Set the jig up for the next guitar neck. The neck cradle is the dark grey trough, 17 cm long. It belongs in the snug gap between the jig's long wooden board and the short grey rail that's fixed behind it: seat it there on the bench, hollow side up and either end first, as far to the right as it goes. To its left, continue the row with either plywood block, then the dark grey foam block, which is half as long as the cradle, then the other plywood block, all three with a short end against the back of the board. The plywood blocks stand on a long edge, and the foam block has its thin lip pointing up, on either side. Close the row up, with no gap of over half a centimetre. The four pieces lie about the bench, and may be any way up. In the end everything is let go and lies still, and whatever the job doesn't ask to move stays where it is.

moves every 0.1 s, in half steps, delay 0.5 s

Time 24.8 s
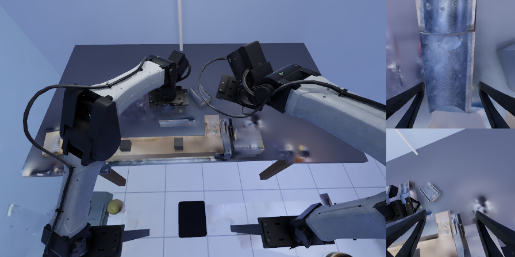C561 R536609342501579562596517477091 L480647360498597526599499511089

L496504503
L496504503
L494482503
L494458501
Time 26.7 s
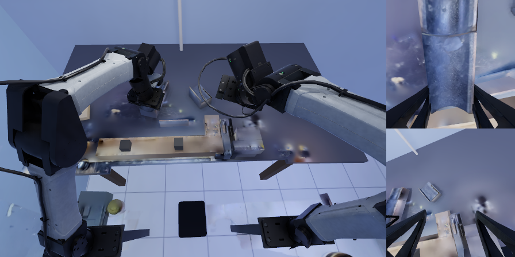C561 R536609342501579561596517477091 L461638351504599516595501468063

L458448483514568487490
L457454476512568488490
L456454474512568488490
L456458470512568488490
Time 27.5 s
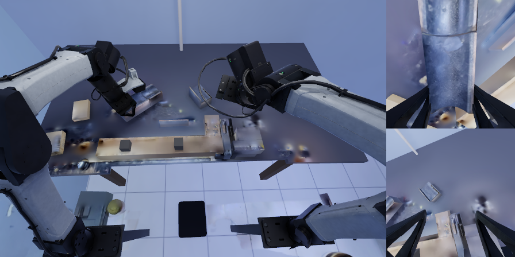C561 R536609342501579561596517477091 L444635345515598509567497425063

L452480458508566486490
L473478466508550486490
L482482469507542484490
L489488472507536484490
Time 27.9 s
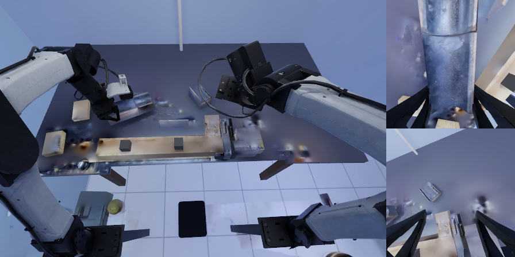C561 R536609342501579561596517477091 L433635340517598503543496410063

L488492470505534485490
L494484479507524484490
L499486484508516486490
L505490485508512486490
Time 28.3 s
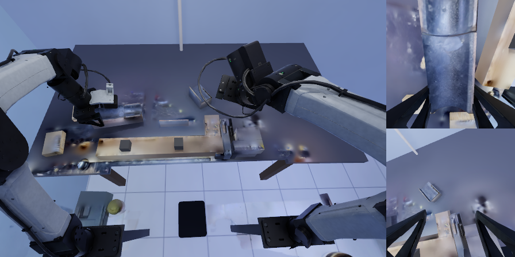C561 R536609342501579561596517477091 L422637335518598498518495402063

L508492486506508487490
L504490491508506486490
L506482497510504486490
L509486494510504486490
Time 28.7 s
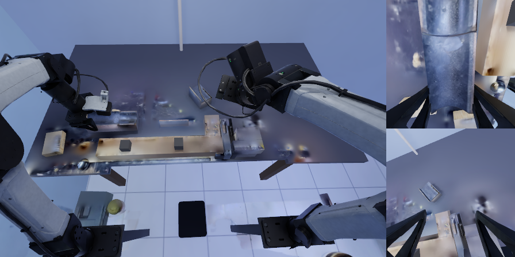C561 R536609342501579561596517477091 L418639331519598495507494400063

L511490494508502486490
L513492494508502486490
L514488497508502486490
L514482499508502486490
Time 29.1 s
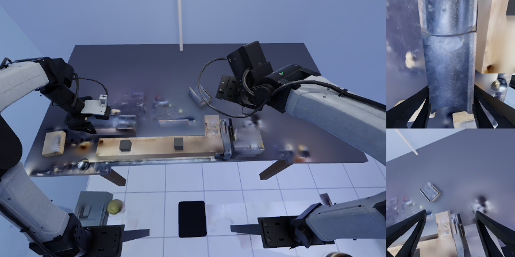C561 R536609342501579561596517477091 L417641330519598494503493400063

L514480499508502486490
L516478497508502486490
L516478497508500486490
L516478497506500487490
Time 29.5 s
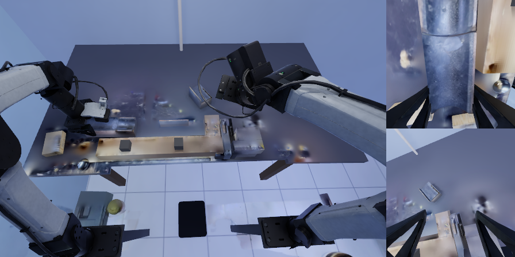C561 R536609342501579561596517477091 L416643329519598494503493400063

L516478497506500487490
L516478497506500487490
L516478497506500487490
L516478497506500487490
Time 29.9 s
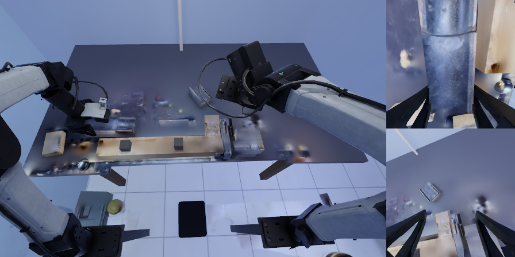C561 R536609342501579561596517477091 L416644329519598494502494400063

L516478497506500487490
L516478497506502489490
L511480496506502491490
L510482498505502493490
L506488497
L506490499
L506490497
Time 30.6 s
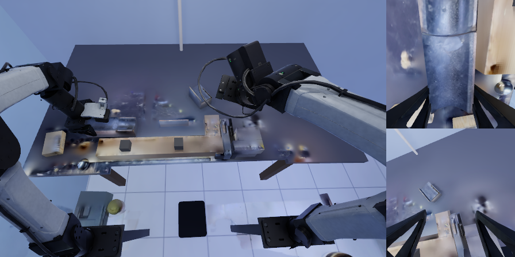C561 R536609342501579561596517477091 L416643329521598495502494400063

L506490497
L504492497
L504492497
L504492497
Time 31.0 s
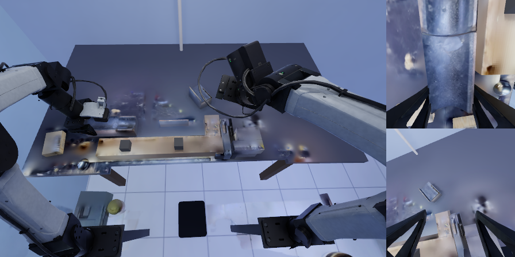C561 R536609342501579561596517477091 L417642329523597497502496400063

L506490497
L506490499
L504492497
L504492497
L504492497
L504504489502506498490
L506518479502510498490
L505520473502510498490
L503514475504508499490
L501502482506506501490
L502500475504506501490
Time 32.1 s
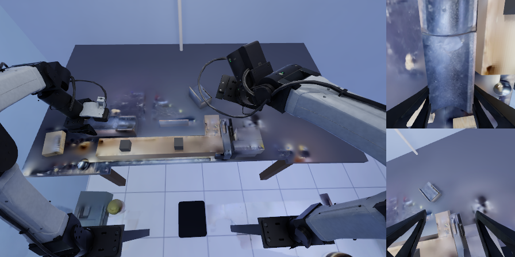C561 R536609342501579561596517477091 L417642328524597497501496400063

L502506477500506500490
L500510478496506501490
L502514477492506501490
L502516479492508501490
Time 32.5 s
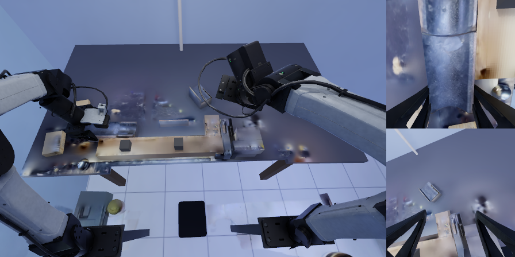C561 R536609342501579561596517477091 L418645325525597497499497400063

L500518480492508501490
L500520478490508502490
L500520478490508502490
L500518478490506502490
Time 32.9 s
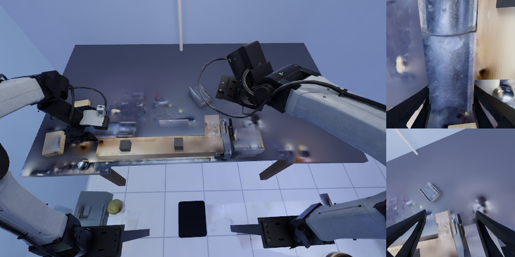C561 R536609342501579561596517477091 L418645324526597501500501400063

L499516482491504504514
L499514486490502502513
L498512490490500502512
L498508498491498504500
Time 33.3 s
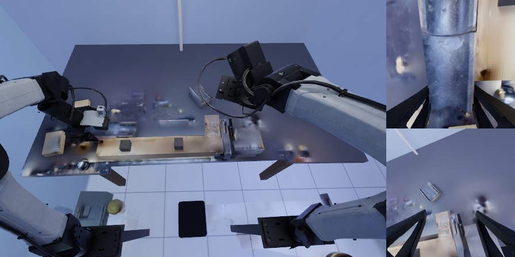C561 R536609342501579561596517477091 L418645325526597502499502400063

L496508501493498503500
L496510503493498503500
L496514499493498503500
L496514499493498503500
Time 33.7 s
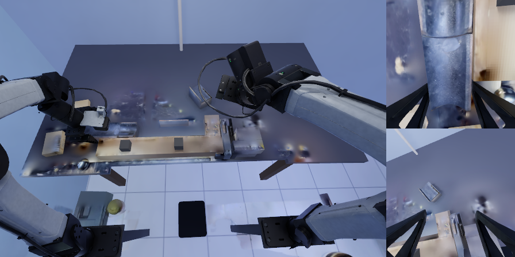C561 R536609342501579561596517477091 L418646324526596501499501400074

L496514499493498503500
L496514499493498503500
L496514499493498503500
L496514501493498503500
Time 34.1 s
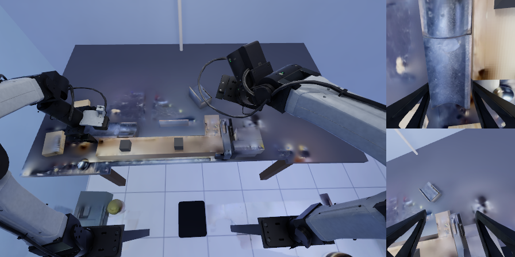C561 R536609342501579561596517477091 L418645324527596501499501400074

L496514501493498503500
L496514499493498503500
L495514497494498503500
L495512497494500503500
L495512497494500503500
L498512498494500503500
L498512498494500503500
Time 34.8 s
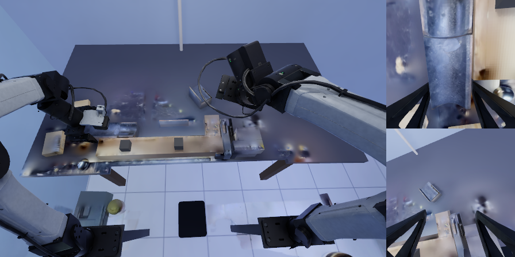C561 R536609342501579561596517477091 L418645324527596500499500400074

L498512498494500503500
L495512497494500503500
L495512497494500503500
L496512499495498505500
L496510499495500505500
L496508499
L496508499
L496508499
L496508499
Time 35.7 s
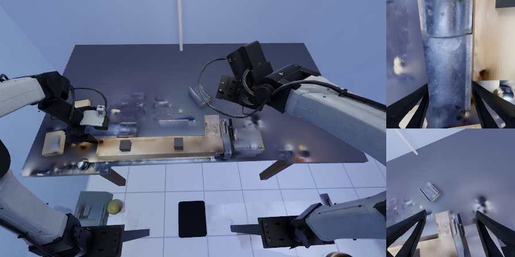C561 R536609342501579561596517477091 L418645324527596499499500400074

L496508499
L496508499
L498504498
hold
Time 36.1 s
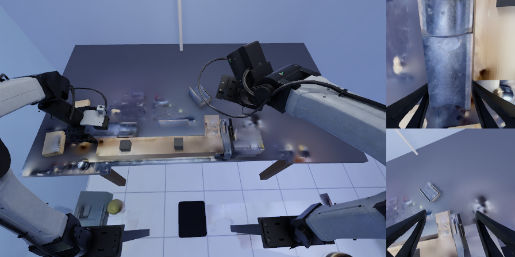C561 R536609342501579561596517477091 L418646324527596499500499400074

hold
hold
L498480500
L496458499
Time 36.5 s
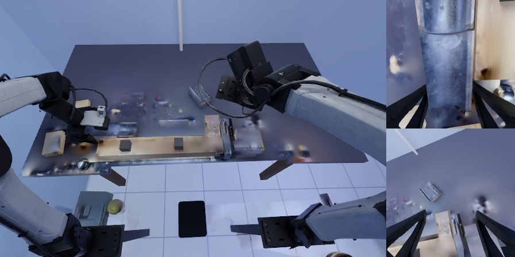C561 R536609342501579561596517477091 L417647324525597498500498400074

L492440499500494500500
L491430496498490498500
L490434492493476497500
L490440490491464498500
L490452488489454498500
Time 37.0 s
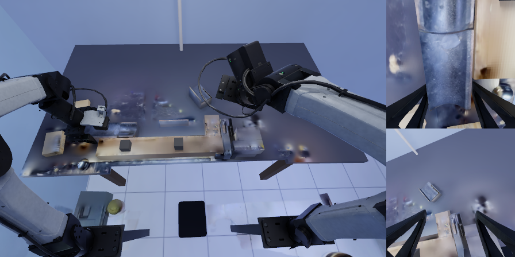C561 R536609342501579561596517477091 L417646324525597497500497400074

L490458488487448496500
L491462494487444496500
L491464496487442498500
L491470496487442496460
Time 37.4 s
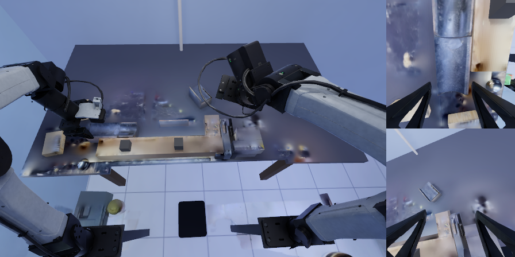C561 R536609342501579561596517477091 L416638326525597496507494400074

L493474495485442497460
L491476498485440497461
L491478498485440497482
L493484497483440495490
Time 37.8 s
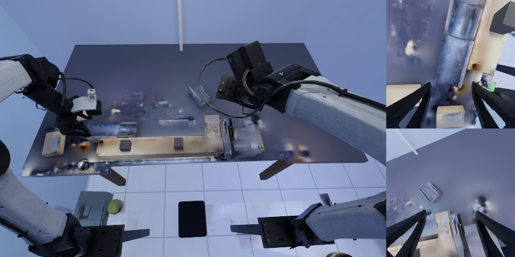C561 R536609342501579561596517477091 L415634326527596495531487406074

L493488497483440495500
L494490499483440495500
L495492497482440493500
L494492499482440493500
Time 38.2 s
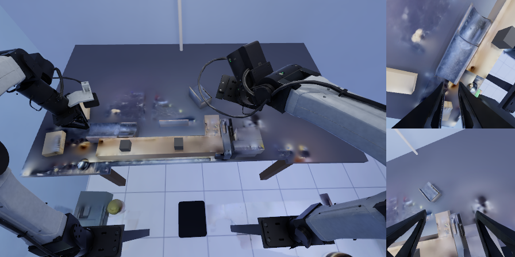C561 R536609342501579561596517477091 L414631326527596495552481417023

L494492499483440495500
L494494501483442495500
L496494501483442495500
L494494501483442495500
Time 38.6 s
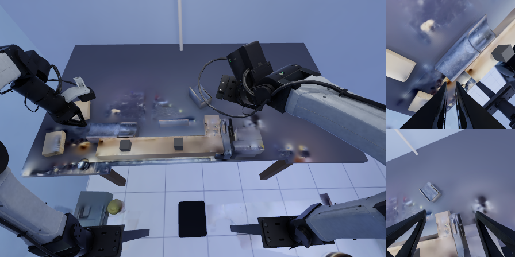C561 R536609342501579561596517477091 L412629327528596495573475436018

L494494501481440495500
L492494499481440495500
L494494499481440497500
L494496499481440497500
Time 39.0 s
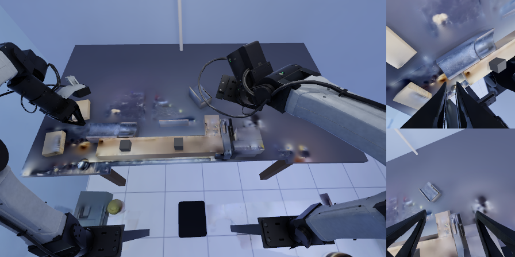C561 R536609342501579561596517477091 L411628327530595495588470464018

L494496499481440497500
L492496501481442497500
L490498500481442497500
L490498502481442497500
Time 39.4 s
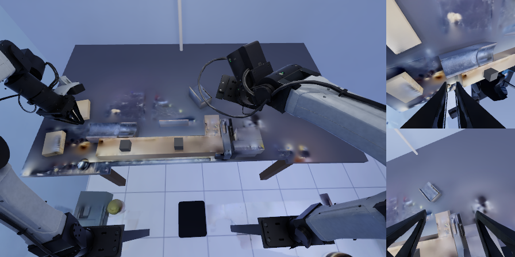C561 R536609342501579561596517477091 L409628328532595494594468492018

L492498499479440498500
L492498499480440500500
L492498499480442500500
L492498499480442500500
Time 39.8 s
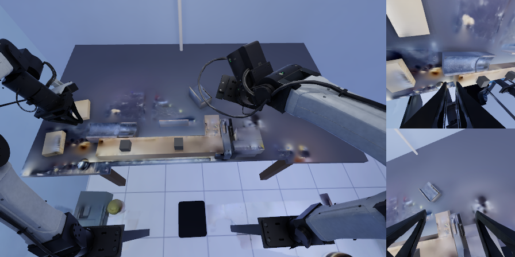C561 R536609342501579561596517477091 L408628328532594494594469517018

L490500500480442500500
L489500498478442500500
L489502498478442500500
L489502498478440500500
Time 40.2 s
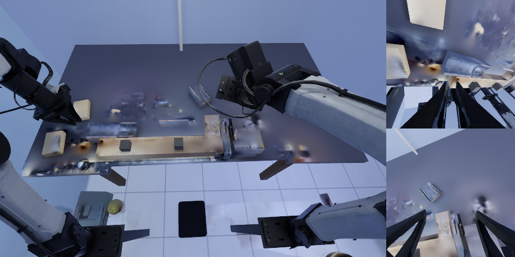C561 R536609342501579561596517477091 L406628328533594494586473544018

L491502498478440500500
L489504498478440500500
L488504500478442502500
L488506500478442502500
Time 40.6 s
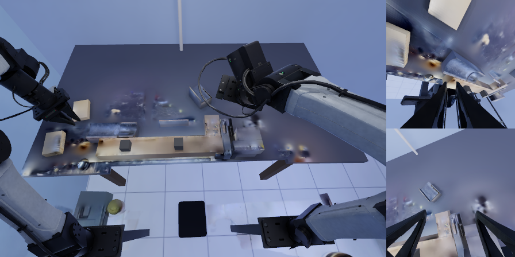C561 R536609342501579561596517477091 L404628328534594494571479567018

L488508500478442502500
L487510498478442502500
L487512498476442502500
L487514496478446500500
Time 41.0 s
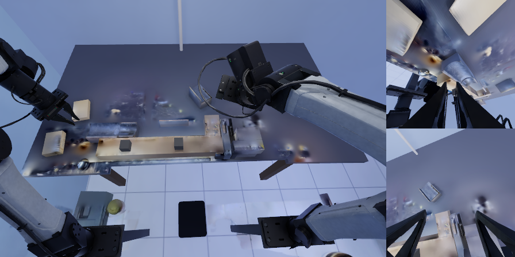C561 R536609342501579561596517477091 L403629328534594493550488586018

L489518494478452500500
L491518494484466499500
L493520493490478500500
L495522495494486499500
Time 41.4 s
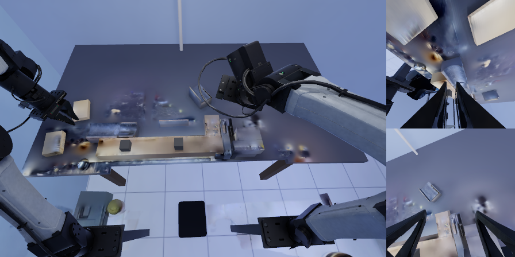C561 R536609342501579561596517477091 L401630328534594493526498596018

L495524495496490499500
L495526495496492499500
L493522495498494498500
L495518495
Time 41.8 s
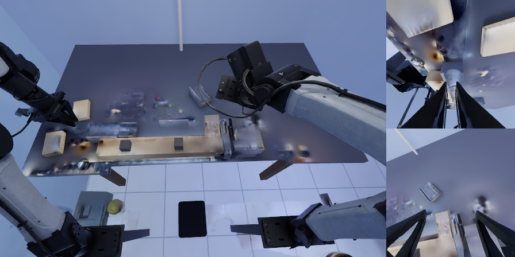C561 R536609342501579561596517477091 L400632327535593491505507600018

L495514493
L495512493
L495510493
L497510493
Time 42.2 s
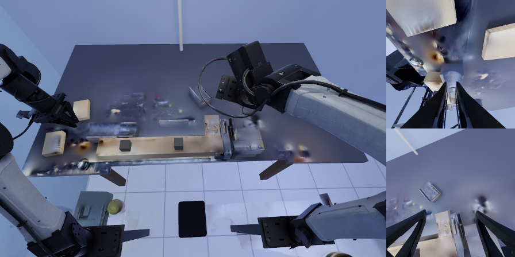C561 R536609342501579561596517477091 L399634327535593491503508600018

L497510493
L497510493
L497510493
L497510493
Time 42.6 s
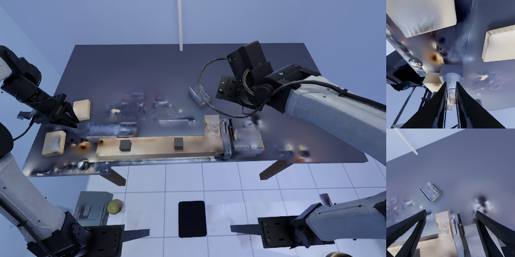C561 R536609342501579561596517477091 L399635327535593492502508600018

L497506494
L497506496
L497504496
L497504496
L497504496
L497504496
L497504496
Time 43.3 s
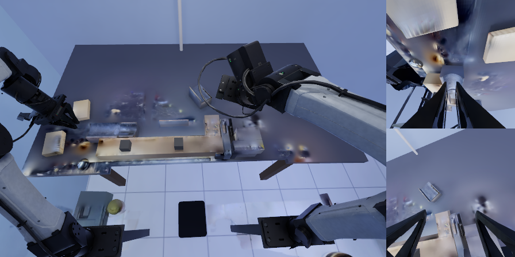C561 R536609342501579561596517477091 L399635327535593492501508600018

L497504496
L500504498
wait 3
L502514500498500500500
L502526500496502499500
L502536500494502499500
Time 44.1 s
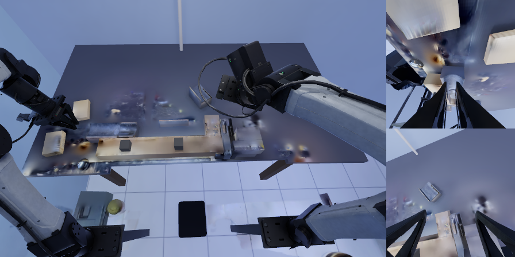C561 R536609342501579561596517477091 L399636327536593492501509600018

L500540500
L500528500
L500522502498502500500
L499518504
L498522502498504500500
L500520502
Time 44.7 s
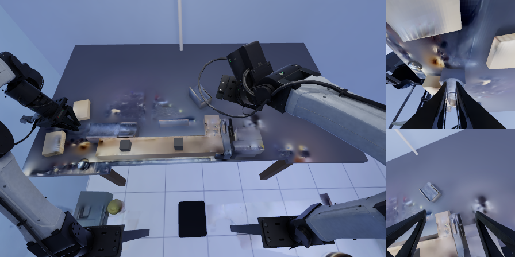C561 R536609342501579561596517477091 L399640326537592489501512599018

L500518500
L500518500498504500500
L502520500
L500516500
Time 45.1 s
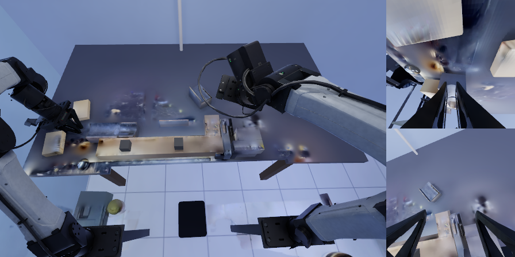C561 R536609342501579561596517477091 L399643326537592488501512599018

L500510500
hold
hold
hold
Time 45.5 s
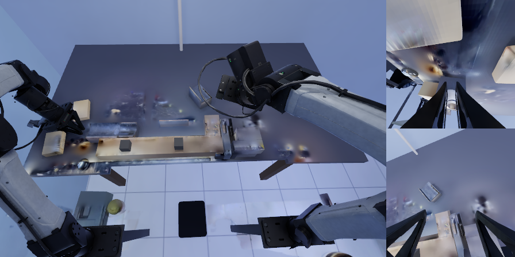C561 R536609342501579561596517477091 L399646326538592488501513599018

hold
L513498502
L524494508
L538492507
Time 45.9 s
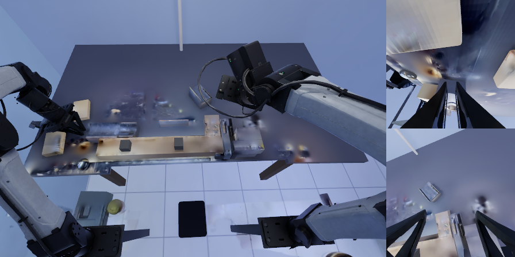C561 R536609342501579561596517477091 L399647326538592487501514599018

L550492507
L554490504
L554484506
L560476507504496497500
L567472508506496497500
L568470506506496497500
L569470501506494497500
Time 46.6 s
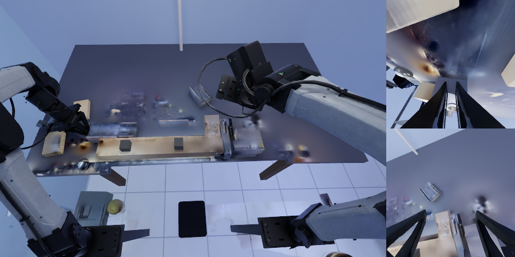C561 R536609342501579561596517477091 L404649327537592484504516599018

L569472501505494495500
L567472500507494495500
L569474501507494495500
L574474503507494495500
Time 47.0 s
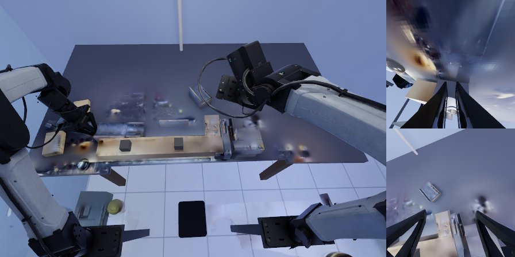C561 R536609342501579562596517477091 L411650327535592483504517598018

L581476507507494495500
L585476507507494495500
L585476509507494495487
L585476509507494493487
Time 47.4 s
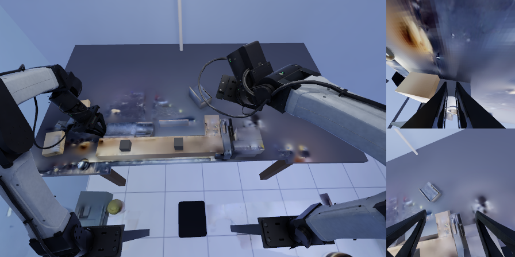C561 R536609342501579562596517477091 L419649325535592482504517598018

L585476509507494493495
L586476502504494491500
L586476502504494491505
L587474506504492491505
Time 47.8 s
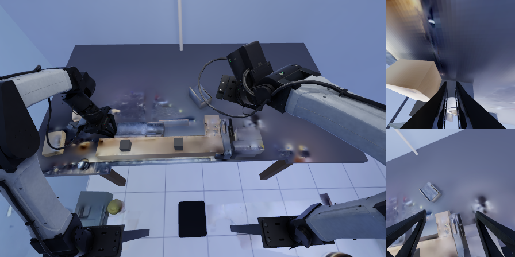C561 R536609342501579562596517477091 L429650325534592482504517598014

L585474507507492493500
L587476506507492493500
L585476507506494491500
L583474507506494491500
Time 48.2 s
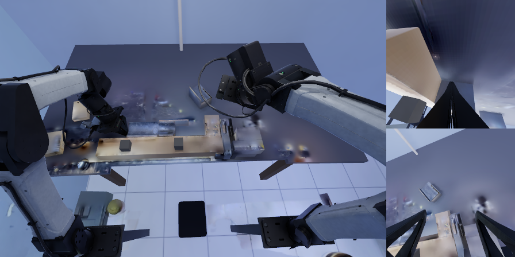C561 R536609342501579562596517477091 L440650325534592482505517598000

L579472508504492491500
L578474512506494491500
L574472515506494491500
L570474515506494491500
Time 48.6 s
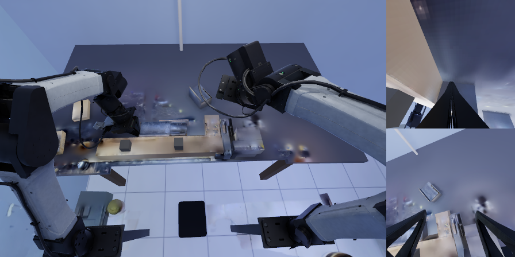C561 R536609342501579562596517477091 L451650325533593483504517598000

L568478516506494491500
L566480514504494491500
L562482517504494491500
L561484519504496489500
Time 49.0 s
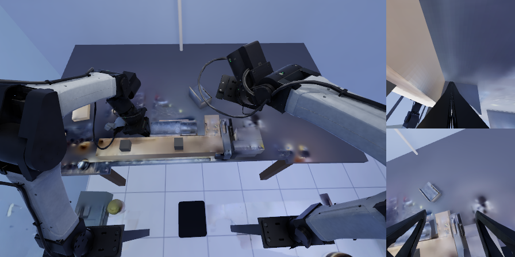C561 R536609342501579562596517477091 L460650324533593483504517598000

L561484519506498487500
L559484520507500484500
L558484518509502482500
L559484520509502480500
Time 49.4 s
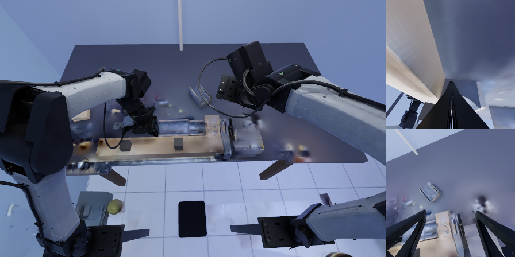C561 R536609342501579562596517477091 L467649324532593484502516599000

L545486522510502480500
L533486524510502480500
L523486526510504480500
L519486527510502480500
